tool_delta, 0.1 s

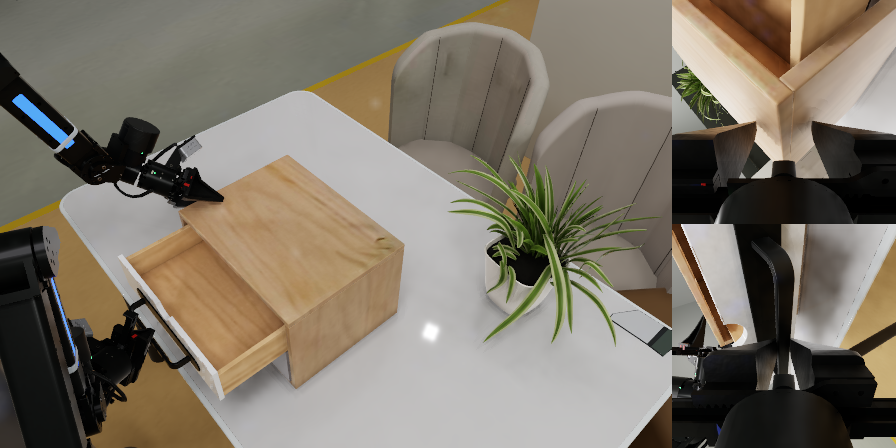R -322 810 544, 27 46 85, -38 86 -34, 13. L -246 761 827, 86 51 2, -44 73 53, 52. Camera 956, -1 71 71, 100 1 0

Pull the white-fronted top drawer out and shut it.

R500497501500500499487 L509510503495502498498
